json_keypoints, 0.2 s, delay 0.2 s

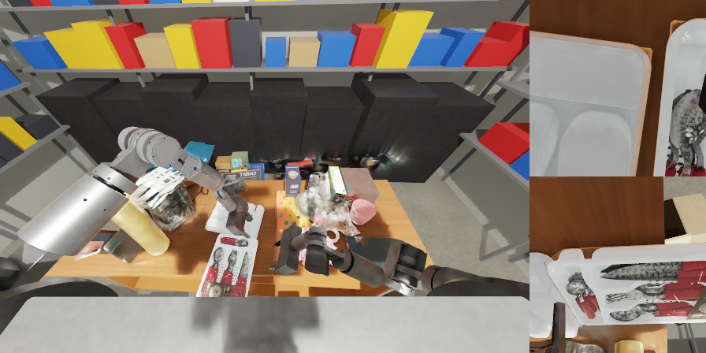R 348 -25 124, 10 43 -90, -97 23 0, 96. L 509 100 80, -2 -34 -94, -100 9 -1, 96. Base. Camera 58 2 928, 69 2 -72, 0 -100 -2
{"right": {"points": [336.0, -76.4, 232.3, 404.6, -38.8, 124.3, 291.8, -11.6, 124.5]}, "left": {"points": [511.3, 141.4, 192.3, 451.5, 105.2, 79.0, 566.6, 95.1, 80.3]}, "base": [0.0, 0.0, 0.000]}

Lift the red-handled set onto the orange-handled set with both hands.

{"right": {"points": [336.2, -76.5, 232.3, 404.6, -39.0, 124.4, 292.2, -11.8, 124.5]}, "left": {"points": [511.3, 141.6, 192.3, 451.4, 105.1, 78.9, 567.0, 95.2, 80.4]}, "base": [-18.7, 0.9, 0.041]}
